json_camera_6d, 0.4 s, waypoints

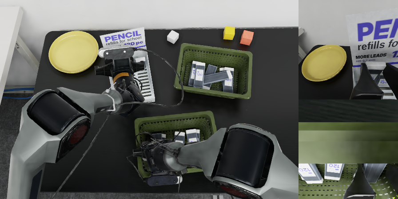R 27 150 837, 2 9 100, -100 9 1, 43. L -101 -139 852, -21 -65 73, 98 -13 17, 31. Camera 847, -4 -42 -91
{"right": {"position": [0.027, 0.150, 0.837], "rotation": [0.087, 0.992, -0.087, -0.996, 0.089, 0.011], "gripper": 0.043}, "left": {"position": [-0.101, -0.139, 0.852], "rotation": [0.016, -0.752, -0.659, 0.977, -0.128, 0.170], "gripper": 0.031}}

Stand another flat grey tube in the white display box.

{"right": {"position": [0.028, 0.149, 0.836], "rotation": [0.087, 0.992, -0.090, -0.996, 0.089, 0.015], "gripper": 0.022}, "left": {"position": [-0.106, -0.137, 0.854], "rotation": [-0.038, -0.747, -0.664, 0.984, -0.143, 0.105], "gripper": 0.020}}
